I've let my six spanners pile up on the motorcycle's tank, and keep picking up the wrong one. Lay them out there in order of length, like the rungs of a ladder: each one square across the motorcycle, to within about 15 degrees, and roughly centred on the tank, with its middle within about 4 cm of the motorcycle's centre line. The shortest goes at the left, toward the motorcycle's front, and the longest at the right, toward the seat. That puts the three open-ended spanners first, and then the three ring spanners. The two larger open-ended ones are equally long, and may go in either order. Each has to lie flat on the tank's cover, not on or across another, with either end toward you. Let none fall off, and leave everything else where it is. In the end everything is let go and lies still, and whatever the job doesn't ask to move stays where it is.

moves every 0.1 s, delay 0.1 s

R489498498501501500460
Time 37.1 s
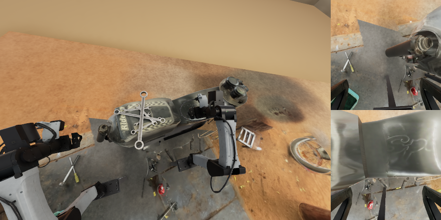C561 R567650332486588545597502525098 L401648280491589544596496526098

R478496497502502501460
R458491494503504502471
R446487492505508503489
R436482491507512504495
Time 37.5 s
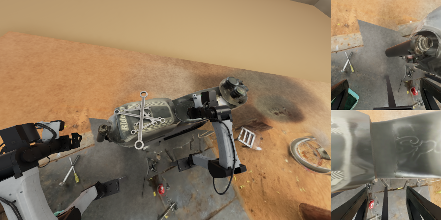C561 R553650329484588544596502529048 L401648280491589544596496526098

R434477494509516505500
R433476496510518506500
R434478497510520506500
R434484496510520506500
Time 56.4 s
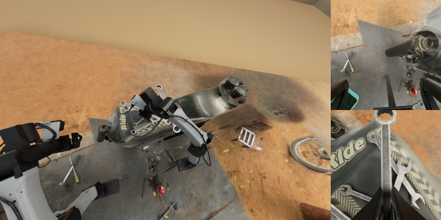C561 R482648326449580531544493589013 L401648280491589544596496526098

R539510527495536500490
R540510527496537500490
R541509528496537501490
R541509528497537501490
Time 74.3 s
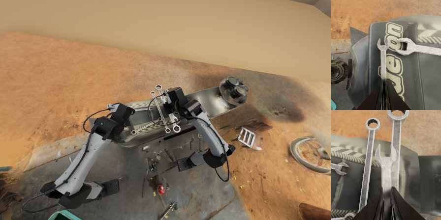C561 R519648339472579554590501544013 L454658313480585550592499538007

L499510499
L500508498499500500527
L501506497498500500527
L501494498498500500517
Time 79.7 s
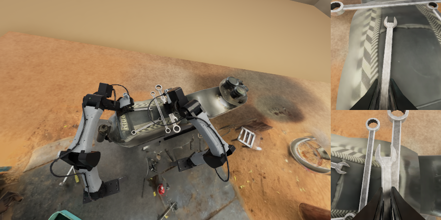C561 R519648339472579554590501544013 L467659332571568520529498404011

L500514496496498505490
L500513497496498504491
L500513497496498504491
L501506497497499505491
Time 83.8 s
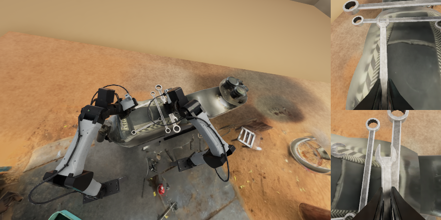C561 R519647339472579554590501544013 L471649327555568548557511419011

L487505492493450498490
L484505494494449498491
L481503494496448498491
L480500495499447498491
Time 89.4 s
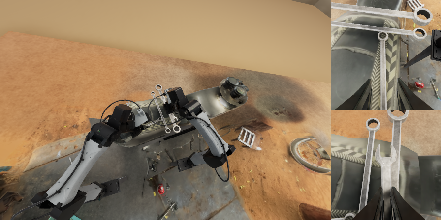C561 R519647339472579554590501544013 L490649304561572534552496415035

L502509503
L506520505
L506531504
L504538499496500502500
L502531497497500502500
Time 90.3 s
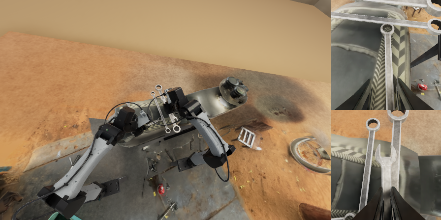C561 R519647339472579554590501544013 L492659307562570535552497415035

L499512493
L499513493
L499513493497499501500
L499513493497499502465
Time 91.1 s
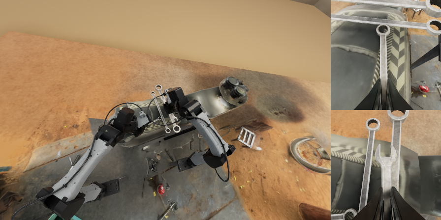C561 R519647339472579554590501544013 L491659307562569537552498415010

L500513496496499502491
L500507497496499502491
L500501497496499502491
L501488498497499502491
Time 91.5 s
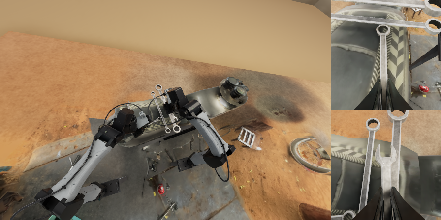C561 R519647339472579554590501544013 L491659306562569536552498415010

L503476501
L504471505
L505466509503499499491
L504471508504499498491
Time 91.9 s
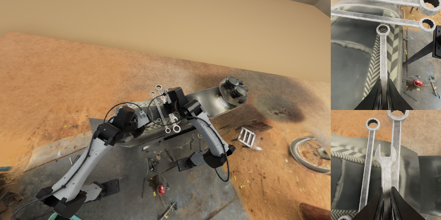C561 R519647339472579554590501544013 L491655304560574531552494415010

L504479507504499498491
L503487505503499498491
L503489505503499499491
L503489505503499499491
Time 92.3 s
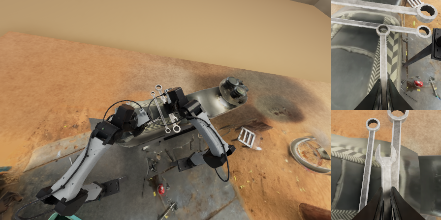C561 R519647339472579554590501544013 L491652305560573532552495415010

L503489505503499499491
L503490504
L502494503
L501497501
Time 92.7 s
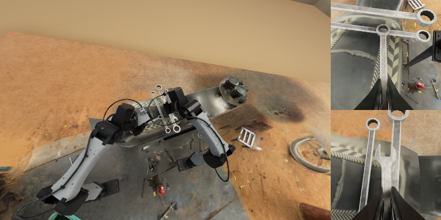C561 R519647339472579554590501544013 L492650306561572534552496415010

hold
hold
R507500504 L501500504500494499491
R515500506 L501500508499488499491
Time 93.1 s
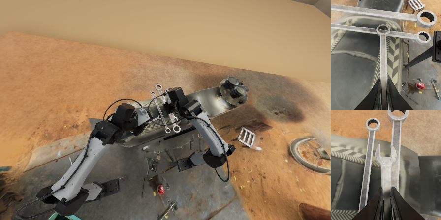C561 R519647339472579554590501544013 L492650306560572535554497416010

R526500511 L501501514498477498491
R532500512 L500503519497467498491
R529500509 L498505523496459497491
R521502505 L495508526494453497491
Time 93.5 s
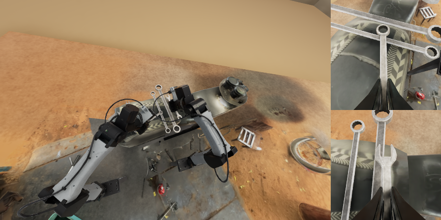C561 R530647344474579556591501541013 L496648310552570549572494431010

R510503501499497500490 L492508530495450497491
R503503499 L491503532497448496491
R500503498 L489500531499447495491
R501503498 L489497531502447494491
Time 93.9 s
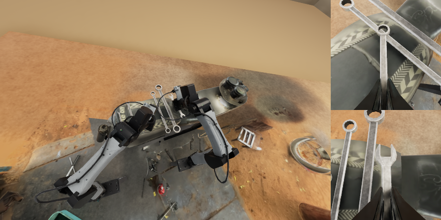C561 R532647345473579555590501543013 L498651318527573562595490470010

R501503498 L488500530504448493491
R501503499 L488502529506449493491
R502503499 L488511523505460496491
R501502499 L489518517505470499491
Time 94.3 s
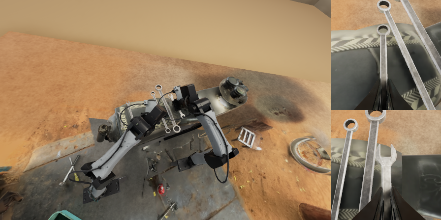C561 R532647344472579554590502544013 L499654326500573568598486515010

L488512509504482501491
L490502505504489501491
L492497503504494501491
L493498502503496502491
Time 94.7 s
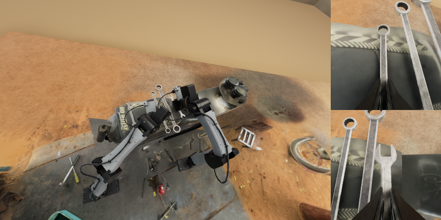C561 R532647344472579554590502544013 L498657328491572569595485528010

L494499502502497503491
L494499501501498503491
L495500501501498502491
L497500500
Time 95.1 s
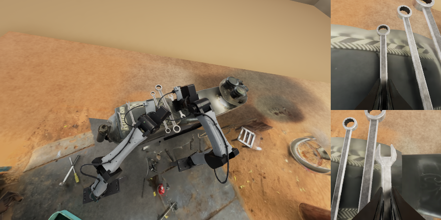C561 R532647344472579554590502544013 L497656328489571570594485529010

L498506500
L499512500
L499515499
L498512495
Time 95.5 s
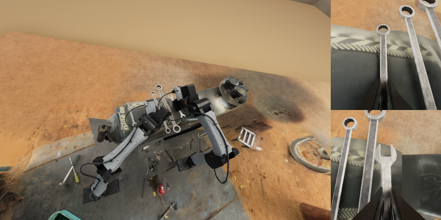C561 R532647344472579554590502544013 L497659330487568572594486531010

L498510494497502500526
L499509495496502501526
L499498496498502500518
L498488496499501500500
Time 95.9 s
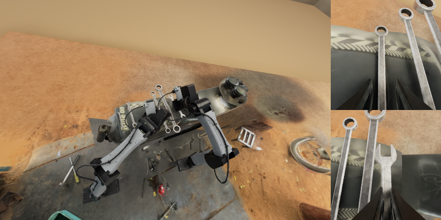C561 R532647344472579554590502544013 L497658330488567573594484531034

L499476496501501498500
L502466501505501496500
L493477497503501498540
L484492493499502500540
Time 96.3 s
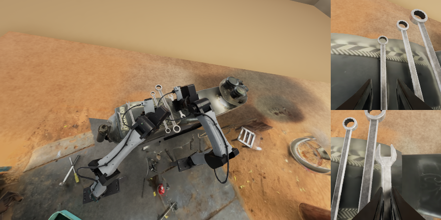C561 R532647344472579554590502544013 L496649328489565575593481530055

L465495484495503502540
L450483477495505501525
L437472473496505500513
L435471470496507500500
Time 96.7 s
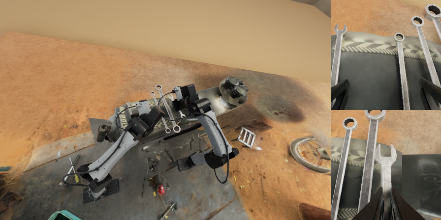C561 R532647344472579554590502544013 L482648323486569571594487532098

L438479469494508501500
L440488469492509502500
L441498469490510502500
L441504468489511502500
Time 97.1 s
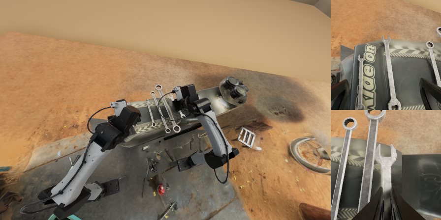C561 R532647344472579554590502544013 L459641313485571569594489532098

L442507467490512502500
L444509466490512502500
L449509467491513502500
L454509470491513502500
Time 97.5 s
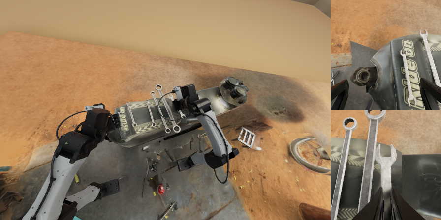C561 R532647344472579554590502544013 L435642304484576563595495531098

L468509476492513501500
L480508482494513500500
L495507489496512499500
L503506492497510498500
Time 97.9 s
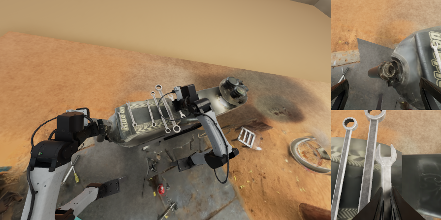C561 R532647344472579554590502544013 L423643298484579559596499527098

L507504494498508498500
L506504495498506497500
L505504495498505497500
L505503495499505497500
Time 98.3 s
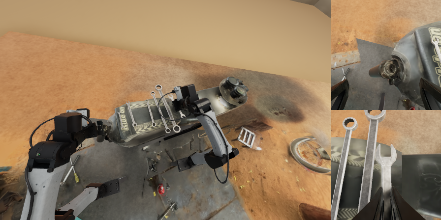C561 R532647344472579554590502544013 L423644297486580559597500524098

L504502496499504498500
L503501498500503498500
hold
hold
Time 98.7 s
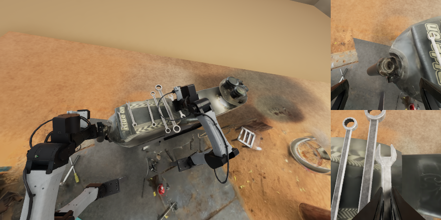C561 R532647344472579554590502544013 L424644296490580559598498520098

hold
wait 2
R490501497
R479501495501501500490
R458502490
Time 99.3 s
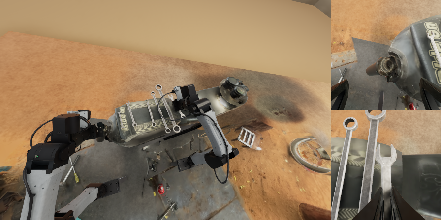C561 R530647343472579554589501545013 L425644296491581559598497520098

R444504487500504500490
R433506487499507500490
R429506489500510500490
R429504489500512500490
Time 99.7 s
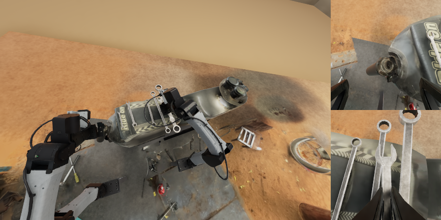C561 R507649336470579553588501547013 L425644296490580559598497520098

R429503489501513501490
R432504491502513502490
R436508491503512502490
R458517497503510501490
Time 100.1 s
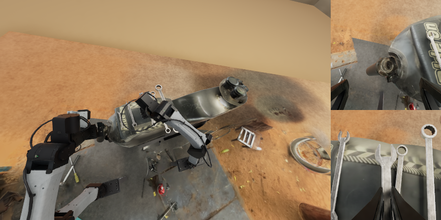C561 R483650330474580554590501543013 L425644296490580559598497520098

R478525501503509500490
R494518505502507499490
R501513503501505498490
R501503501502503499490
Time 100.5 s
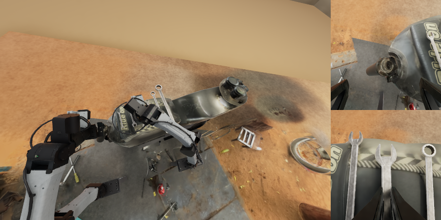C561 R477656330476579556592501538013 L425644296490580559598497520098

R501503501502503499490
R501500500502503499490
hold
hold
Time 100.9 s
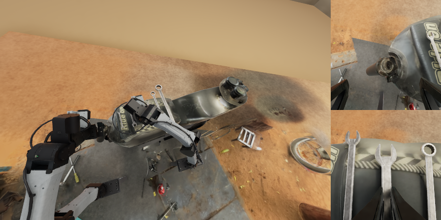C561 R478657330477579557593500536013 L425644296490580559598497520098

hold
R500505500
R500510500
R500514500
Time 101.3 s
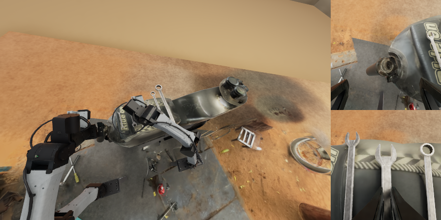C561 R477659330479578558594499535013 L425644296490580559598497520098

R502511498
R503508498499499500525
R503507498498499499525
R502496498498499499518
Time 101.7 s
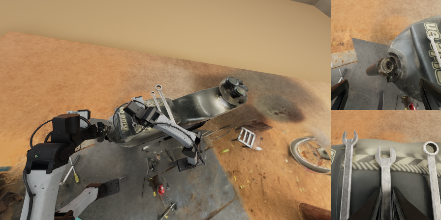C561 R477659331478577560594500535036 L425644296490580559598497520098

R500485497
R498473499500498501500
R492471501501498504500
R505486504499498501540
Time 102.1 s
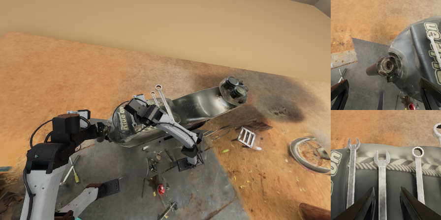C561 R479649330476575561594502535036 L425644296490580559598497520098

R516498507498497498540
R539499512497495497540
R559490516498494498523
R574479517499492500511
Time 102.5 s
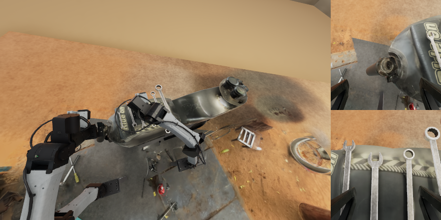C561 R489649333478577559594500535097 L425644296490580559598497520098

R575476515499490500500
R572486514498488499500
R568497514496486498500
R565507513496485498500
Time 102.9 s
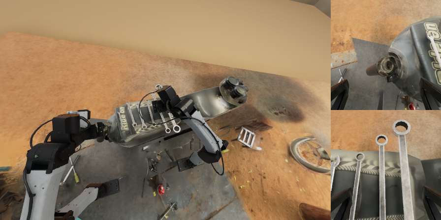C561 R517640341476576560593501536097 L425644296490580559598497520098

R563510512496484498500
R560510510497483499500
R557509510497483500500
R542508507498483501500
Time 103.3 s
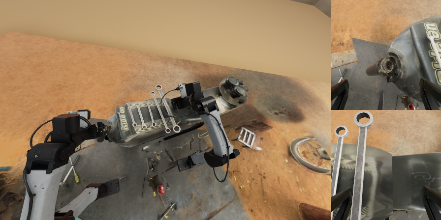C561 R543642348476579557592499539097 L425644296491580559598497520098

R528507503498484502500
R509506498498486502500
R498505496498488502500
R493505496498491503500
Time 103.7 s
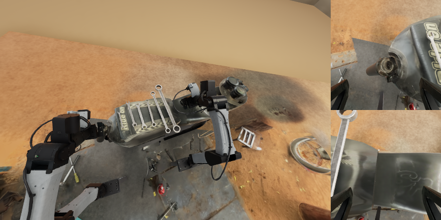C561 R551643349472579555588499547097 L425644296491580559598497520098

R495504497498494503500
R497504498498495503500
R498505498498496503500
R498505498498497502500
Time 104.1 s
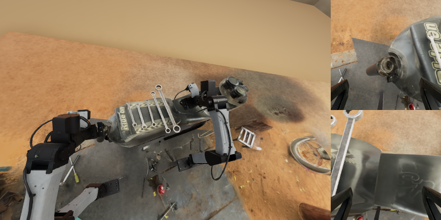C561 R551643349469579553587500550097 L425644296491580559598497520098

R498504499
hold
hold
hold
